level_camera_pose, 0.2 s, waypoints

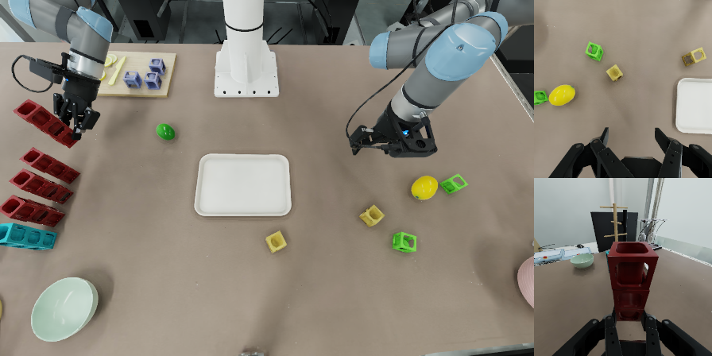R -542 559 383, -38 57 -72, -89 0 46, 45. L 308 518 319, 0 100 0, -100 0 -4, 88. Camera 700, 4 91 41, 100 -5 0
R364640346462557428411500546045 L577630330500600500400500496088

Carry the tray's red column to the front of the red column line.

R360647346462557427411500547005
